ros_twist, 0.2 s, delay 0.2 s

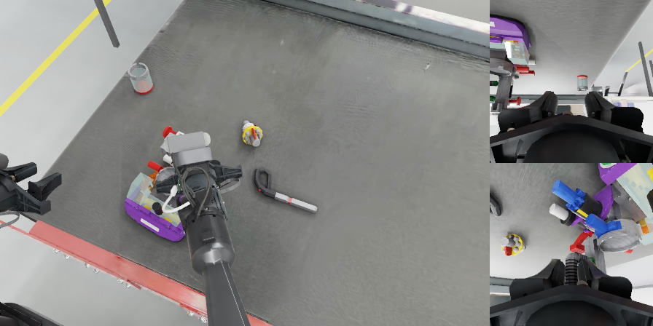R 424 16 124, 60 38 -70, -54 84 0, 14. L 285 273 173, 81 -4 -58, 4 100 -1, 35. Camera 131 -195 760, 46 17 -87, 35 -94 0

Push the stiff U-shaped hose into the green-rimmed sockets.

right_twist: {linear: {x: 0.004, y: -0.006, z: 0.001}, angular: {x: 0.01, y: 0.01, z: -0.02}}
right_gripper: {position: 0.000}
left_twist: {linear: {x: 0.000, y: 0.000, z: 0.000}, angular: {x: 0.00, y: 0.00, z: 0.00}}
left_gripper: {position: 0.036}
